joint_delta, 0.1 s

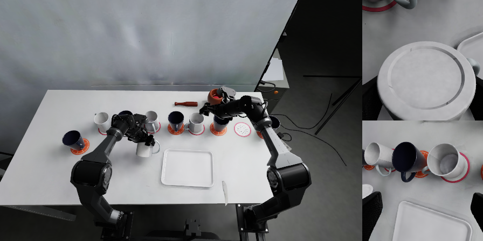R joints 18 95 -87 26 58 3, 396 -131 256, 41 46 -78, 9 -88 -47, 98. L joints -6 100 -72 -15 58 19, 346 182 102, 11 -34 -93, -42 -87 27, 79. Camera -94 26 952, 55 -2 -84, -4 -100 0

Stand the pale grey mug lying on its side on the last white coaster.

R500456526495483641501 L469484493403450366459
